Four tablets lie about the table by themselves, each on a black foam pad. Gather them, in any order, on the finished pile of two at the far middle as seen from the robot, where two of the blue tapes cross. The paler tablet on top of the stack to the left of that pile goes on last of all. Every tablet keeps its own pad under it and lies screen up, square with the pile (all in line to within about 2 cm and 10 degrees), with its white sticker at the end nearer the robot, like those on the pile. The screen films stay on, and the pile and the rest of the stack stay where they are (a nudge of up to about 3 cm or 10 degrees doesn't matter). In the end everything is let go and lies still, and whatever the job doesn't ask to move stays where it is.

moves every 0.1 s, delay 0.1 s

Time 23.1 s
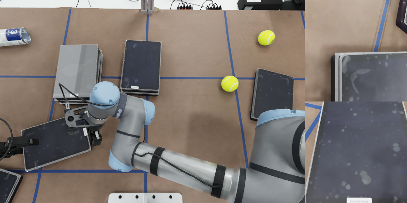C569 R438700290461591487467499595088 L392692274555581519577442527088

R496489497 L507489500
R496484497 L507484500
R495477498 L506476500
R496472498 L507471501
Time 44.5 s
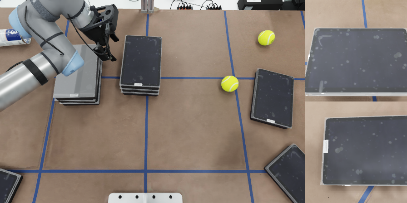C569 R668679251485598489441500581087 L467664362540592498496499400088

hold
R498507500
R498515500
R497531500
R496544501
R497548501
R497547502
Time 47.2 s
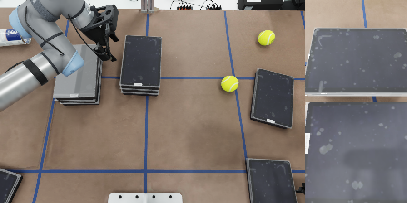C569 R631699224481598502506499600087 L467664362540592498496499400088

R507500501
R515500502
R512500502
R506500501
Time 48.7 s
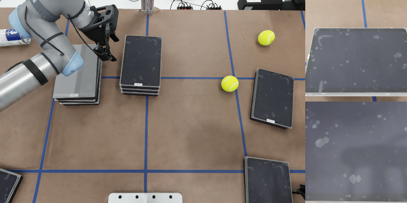C569 R628701223481598503515499599087 L467664362540592498496499400088

R382490500500553501500
R389493521500536501500
R401495542500516501500
R419497544500503501500
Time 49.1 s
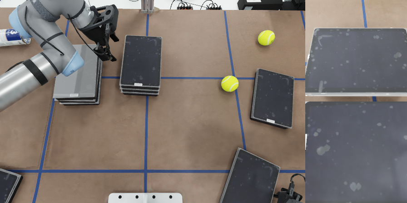C569 R604699223484598509547499588087 L467664362540592498496499400088

R433498540500496500500
R461499523500497500500
R485500507
R504500497
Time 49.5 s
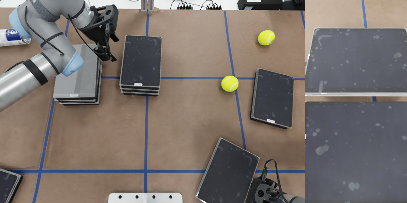C569 R588699232484598509547499588087 L467664362540592498496499400088

R516500490
R513500492
R507500496
R503500499
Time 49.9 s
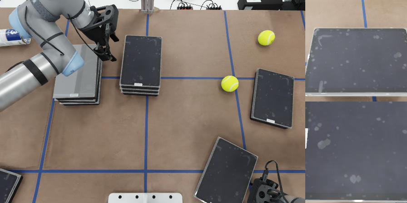C569 R589699231483598509547499588087 L467664362540592498496499400088

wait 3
R500489501 L509501490499498499500
R500477500 L517502480497495499500
R501453505502500505500 L536503457492489498500
R503432510505500509500 L553504438488484498500
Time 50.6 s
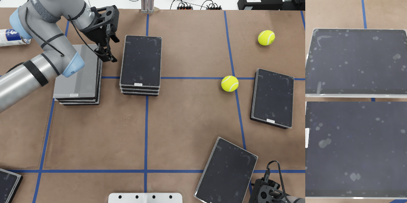C569 R589697231483598509547499588087 L469665360541591498498499400088

R508437517508500516500 L567505420484480498500
R512448524512500521500 L576505409482477498500
R510466520510500518500 L582505402480475498500
R508480515507500513500 L585506399480475499500
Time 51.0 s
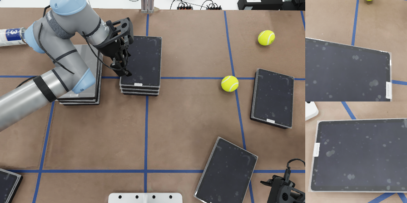C569 R591683234473595515547499588087 L483666343543590494513487402088

R506490509504500508500 L586506398479475499500
R504495504502500504500 L586506398479475500500
R503498502 L588505398479475500500
R502499501 L588505397478475501500
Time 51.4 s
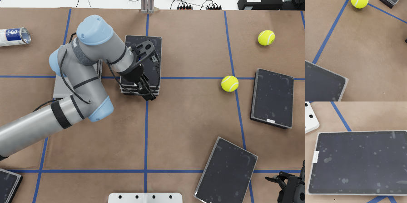C569 R592679237465591519547499588087 L503668319545588488533471410088

L589505396478475501500
L589504396478475501500
L589504396478475502500
L589504396478475502500
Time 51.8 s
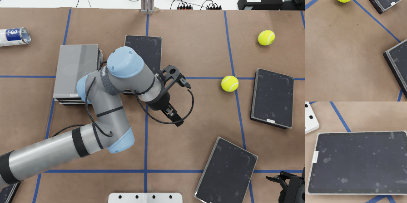C569 R593679238464591520547499588087 L524669295548586482550456426088

L588504397477476503500
L587506398477476503500
L576506412480480503500
L566506425483483503500
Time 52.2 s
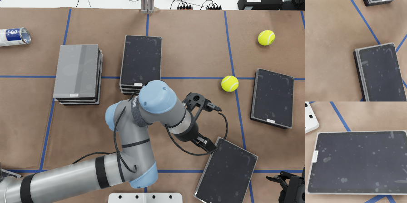C569 R593679238464591520547499588087 L543670273550583477563447444088

L546504448488488502500
L530502467493493502500
L517501482496496501500
L509500491
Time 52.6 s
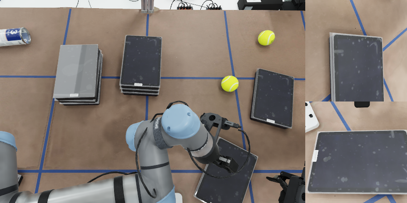C569 R593679237464591520547499588087 L558672256552581473571442460088

L505500495
L503499497
L502499499
hold
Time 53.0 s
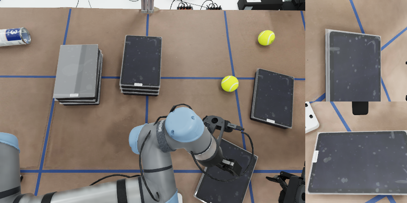C569 R593679238464591520547499588087 L559672255552581472572441462088

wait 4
R500515500 L500508500
R500530500 L500516500
R500546500 L501531501
R500557500 L502543500
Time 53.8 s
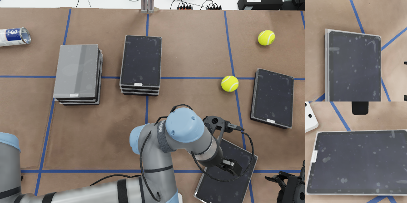C569 R593682238464591520547499588087 L560673255552581472572441462088

R500547500 L502546499
R500534500 L502546499
R500523500 L501537499
R501516500 L501528499
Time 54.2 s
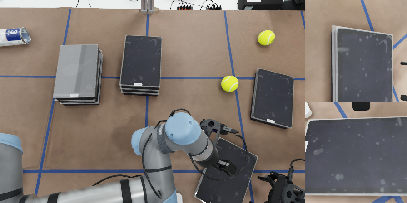C569 R592693238464591520547499588087 L560683255552581472572441462088

R499519500 L502526499
R498522501 L503527498
R497518502 L504522497
R496513502 L504516497
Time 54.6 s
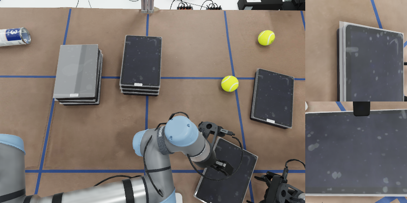C569 R592698238464591520547499588087 L561690255552581472572441462088

R494507503 L506510496
R493502504 L507505496
R492499504 L509501495
R492497505 L510499494
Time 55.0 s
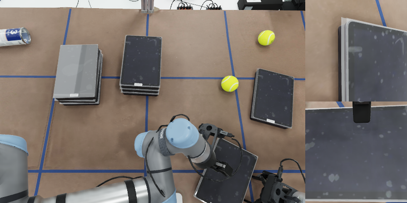C569 R591701239464591520547499588087 L562693254552581472572441462088

R492496504 L509497494
R493495503 L508496493
R495495502 L507497494
R495495501 L505497495
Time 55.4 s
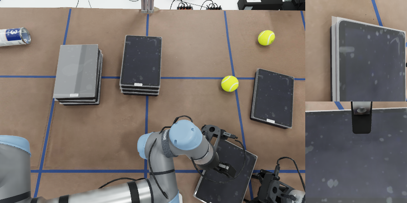C569 R589701240464591520547499588088 L564693253552581472572441462088

R496493501 L505495495
R495491501 L505493495
R495486501 L504488495
R495481501 L504483496
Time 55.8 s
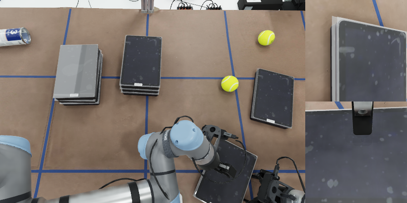C569 R589701240465592519547499588088 L564693253551582473572442462088

R496474501 L505476495
R496468501 L504470495
R495467501 L504468496
R495466501 L504468496
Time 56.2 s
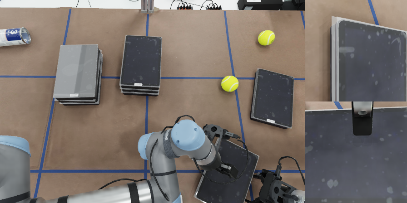C569 R589698239465592519547499589088 L564689253551582473573442462088

R495473501 L504475496
R495479501 L504481496
R495485502 L504487496
R495489502 L504490496
